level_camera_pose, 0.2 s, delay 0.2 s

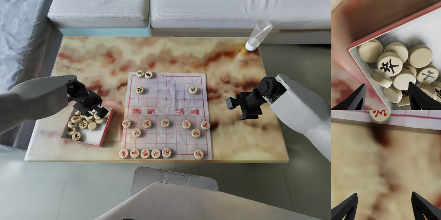R 335 683 268, -14 99 -5, -9 4 100, 67. L -335 726 295, -2 100 -2, -57 -2 -82, 53. Base. Head 8 68. Camera 822, 0 93 38, 100 0 0
R584671317486599495491504600067 L416682324498600498443498418053 B500500500 E500500

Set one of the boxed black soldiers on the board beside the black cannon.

R584671317486599494491504600068 L415684324498600499443498418053
